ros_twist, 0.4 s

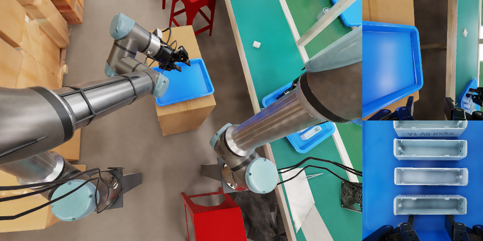R 358 -632 28, 0 0 -100, -40 92 0, 50. L 492 -99 163, 0 -70 -71, 0 -71 70, 50. Camera 68 -3 764, 27 -9 -96, -11 -99 6

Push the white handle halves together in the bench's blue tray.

right_twist: {linear: {x: -0.061, y: -0.026, z: 0.000}, angular: {x: 0.00, y: 0.00, z: 0.01}}
right_gripper: {position: 0.050}
left_twist: {linear: {x: 0.000, y: 0.000, z: 0.000}, angular: {x: 0.00, y: 0.00, z: 0.00}}
left_gripper: {position: 0.050}
